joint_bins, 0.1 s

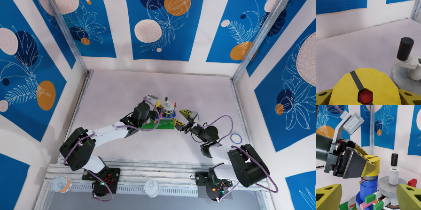R joints 24 75 12 76 -32 6, 268 -97 222, 55 82 18, 83 -55 0, 55. L joints -43 83 48 16 -15 -6, 353 32 202, 83 -44 -34, -46 -89 1, 57. Camera -165 18 991, 55 0 -84, 4 -100 3

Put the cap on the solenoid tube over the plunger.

128 128 128 128 128 128 152 128 129 126 131 128 128 125
